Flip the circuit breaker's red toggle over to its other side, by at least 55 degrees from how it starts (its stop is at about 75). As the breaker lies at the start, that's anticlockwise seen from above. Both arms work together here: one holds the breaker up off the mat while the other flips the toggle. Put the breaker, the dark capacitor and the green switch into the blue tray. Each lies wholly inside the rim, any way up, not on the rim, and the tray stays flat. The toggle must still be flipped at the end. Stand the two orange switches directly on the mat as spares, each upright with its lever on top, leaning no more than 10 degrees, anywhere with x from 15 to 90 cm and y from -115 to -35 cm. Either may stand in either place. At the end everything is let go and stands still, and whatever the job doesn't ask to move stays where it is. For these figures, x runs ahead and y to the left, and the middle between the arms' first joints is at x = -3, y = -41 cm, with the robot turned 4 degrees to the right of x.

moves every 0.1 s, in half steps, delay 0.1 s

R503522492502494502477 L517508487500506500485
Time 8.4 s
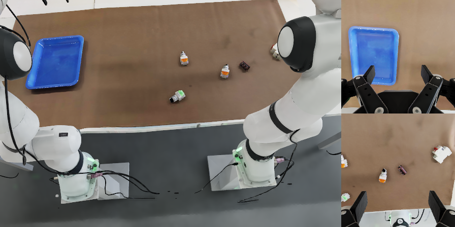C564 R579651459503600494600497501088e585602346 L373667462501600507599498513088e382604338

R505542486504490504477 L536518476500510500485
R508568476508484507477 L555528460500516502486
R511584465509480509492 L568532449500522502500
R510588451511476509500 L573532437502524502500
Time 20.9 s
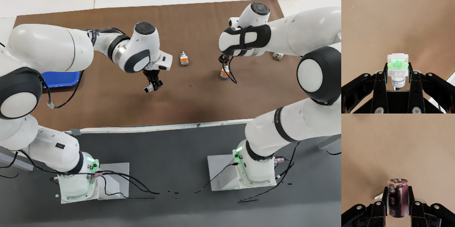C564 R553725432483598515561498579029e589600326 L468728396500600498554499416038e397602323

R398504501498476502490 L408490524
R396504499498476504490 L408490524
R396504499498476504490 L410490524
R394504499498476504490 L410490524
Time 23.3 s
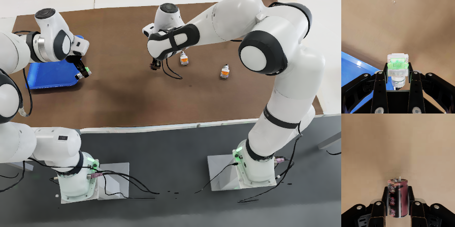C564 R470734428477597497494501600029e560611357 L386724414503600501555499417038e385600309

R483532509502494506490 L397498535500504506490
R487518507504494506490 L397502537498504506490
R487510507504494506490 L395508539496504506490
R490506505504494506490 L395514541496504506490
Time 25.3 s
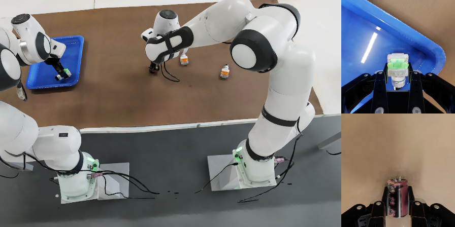C564 R468740429474597497490500600029e556615361 L359736420502600500555499416038e380601326

L485518515
L485514515
L485514515
L487512513
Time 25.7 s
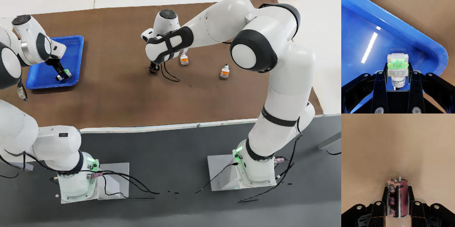C564 R468740429474597497490500600029e556615361 L358737420502600500554499416038e380602327

L491508511
L493504510
L497500508
hold
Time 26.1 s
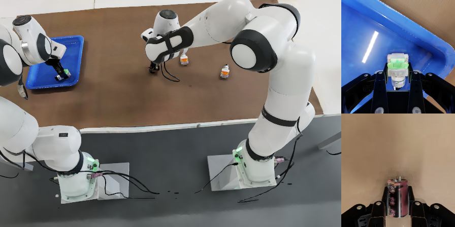C564 R468740429474597497490500600029e556615361 L356739422501600500554499416038e379602329

hold
L504496496
L504498496
L502498496
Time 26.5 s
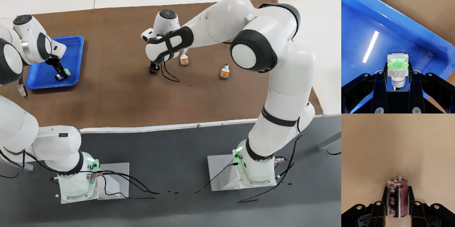C564 R468740429474597497490500600029e556615361 L356738422501600500553500415038e379602330

L502498496
L502498496
L502498496
L502498496
R502500498500500500540 L502498496500498500524
R502500498500500500540 L502498496500498500524
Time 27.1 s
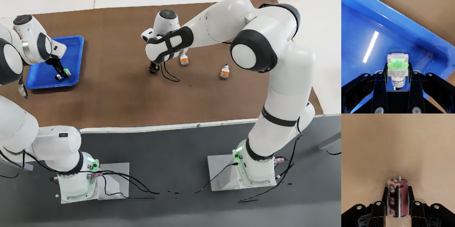C564 R468740429474597497490500600029e556615361 L357738422501600500553500415038e379602330

R502500498500500500540 L502498496500498500524
R502500498500500500532 L500498496500500500519
R502500498500500500519 L500498496500500500507
R502500498500500500507 L500498496
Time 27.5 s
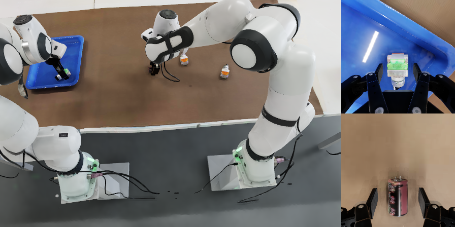C564 R468740429474597497490500600069e556615361 L357738422500600500554500416061e379602330

L500498496
L500498496
L500498496
L500498496
L500498496
hold
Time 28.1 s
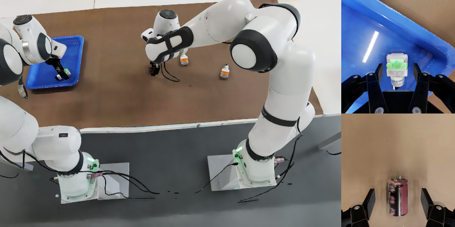C564 R468740429474597497490500600069e556615361 L357738422500600500554500416061e380602329

hold
R504478500 L500478500
R508454501 L502454500
R518440503494508498500 L518434503500502500500
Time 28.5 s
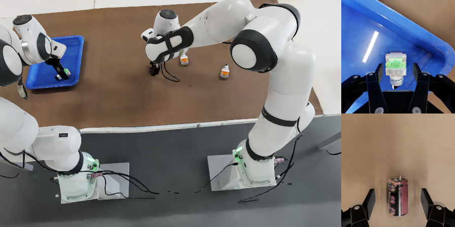C564 R468739429474597498490500600069e557614360 L357737421501600500554499416061e380602327

R530432504486516493500 L534420506500506500500
R538440507477528488500 L559430510502508500500
R537452511471538486500 L581446512502512500500
R537466517467544484500 L593468513500514500500
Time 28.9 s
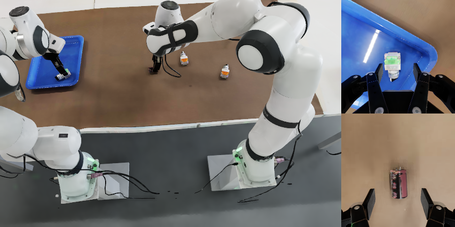C564 R473730429478597491502510600069e560611358 L365725421501600500550500413061e382600320

R535476520465546482500 L599486511500514502500
R536484523465546480505 L599498511500514500500
R534490526465546478505 L599502511500514500500
R532498530468546476505 L598502509500514500500
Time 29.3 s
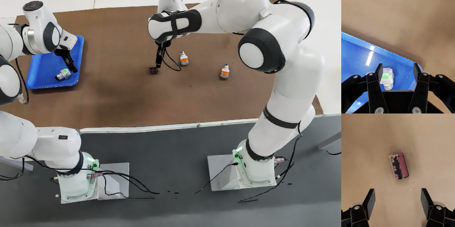C564 R480725430483596479524524594074e561612359 L380724422500600500543500410061e383600318

R530504532468548474500 L600502509500514498500
R532508534468548472500 L602502509500514498500
R532510534468546472500 L602502509500514498500
R534510536470546470500 L603500511498514498500
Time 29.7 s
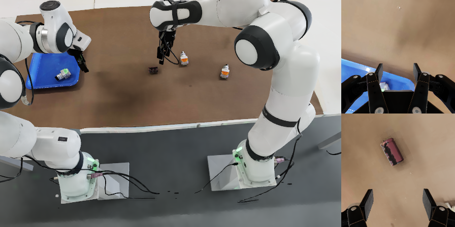C564 R486725431489595469543532584074e560614363 L392724422499600500537501407061e385600318

R536510537470546468500 L605500515498512496500
R536508537470546466500 L607500520498512496500
R536508537472544464500 L609502520498512496500
R537510539472544464500 L613506522496514496500
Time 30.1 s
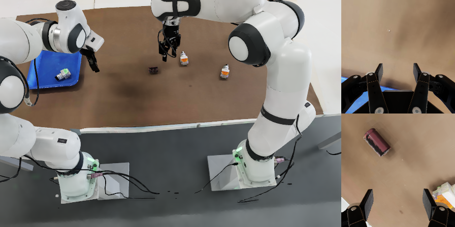C564 R492724434495590457566535566074e558619369 L407722422498600502529502404061e387600318

R537510539475544462500 L615512522496514496500
R539510539475542460500 L615514524494514494500
R541510537475542458500 L617516524494512494500
R541510537475542456500 L617514524494512494500
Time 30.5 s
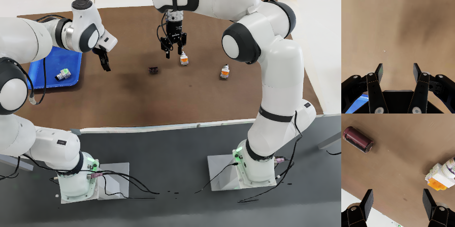C564 R499724436501584446583530548074e556626376 L421722423498600503522503403061e389601321

R541510539477542456500 L619514522494512496500
R539512539479538456500 L613514522494512496500
R536512537481534461500 L603514521494512496500
R532512532484530465500 L587516520494510496500
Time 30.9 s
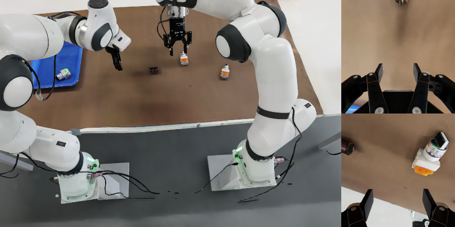C564 R504723438505578438592520533074e554632381 L434722424499600502517503401061e391601324

R522512528490522473500 L563516518494506498500
R520512525492518475500 L553516518494504498500
R521508522492518475500 L549514517494504498500
R521508522492516475500 L549514517496506498500
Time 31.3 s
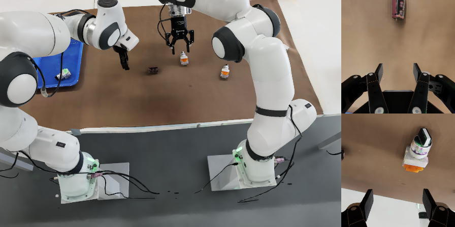C564 R506724440508575434596512526074e553638385 L440722424499600502514502401061e393602327

R521510522494516477500 L547514517496506498500
R521512522493516479500 L545514515496504498500
R521512520495514482500 L543514515
R521510520495514482500 L541516515496504500500
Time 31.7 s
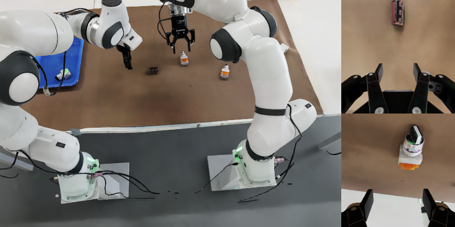C564 R507724440509573432597507522074e552641387 L444721425500600502512502401061e393602329

R521510518495514482500 L541516515496504500500
R519510517495512484500 L537516513
R515510515497512486500 L533516512
R513510515497510488500 L527516514
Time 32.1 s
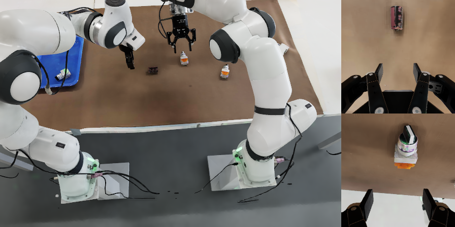C564 R508724441510572431598505519074e552643388 L446722425499600502511502401061e394603330

R513510513497510488500 L523514514
R513510513497508488500 L523514514
R511510515499506492500 L521514512
R507508513500504494500 L519514511
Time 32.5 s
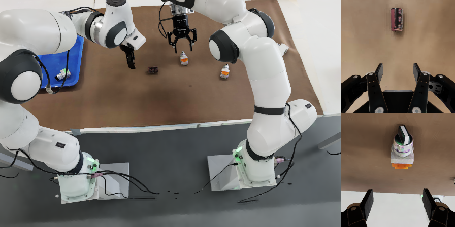C564 R509725442511570429599501516074e552645389 L447722425499600501511501401061e394603331

R503502508 L513512509
R500496504 L508508507
R498494500
R500494498 L498496500
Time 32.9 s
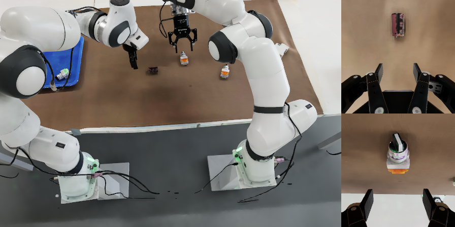C564 R510725443510570429599500515074e552648391 L450724427500600500510500401061e395604334

R500498496 L496494498
R502500496 L494494496
R502500496 L494494496
R504500496 L494494496
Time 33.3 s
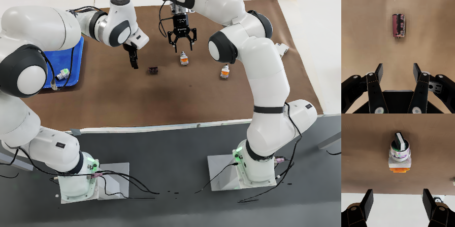C564 R509725443510570430599500515074e552648391 L450724427500600500511500401061e395604335

R506500498 L494496496
R506500498 L496496494
R504500498 L496496494
R504500496 L496496494
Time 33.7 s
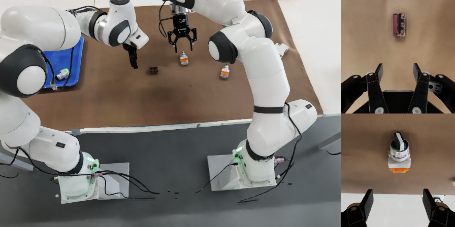C564 R509725443511570430599500515074e552648391 L449724427500600500511500401061e395604334

R502498496 L496500494
L496502496
L498502496
hold
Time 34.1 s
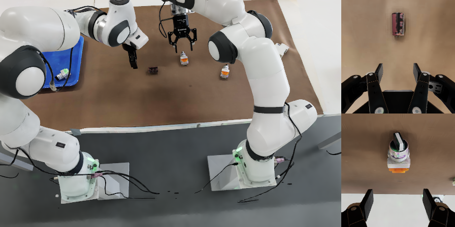C564 R510725443511570430599499515074e552647391 L449723426499600500511500401061e395604334

hold
hold
hold
hold
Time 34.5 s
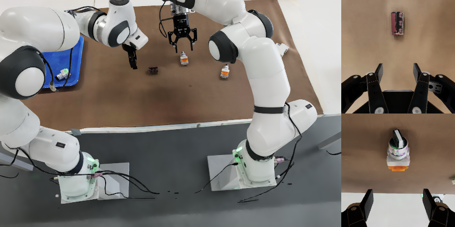C564 R510724442511570429599499515074e552647390 L449723426499600500511500401061e395604333

R500504504
R498504504
R498504504
R500504502
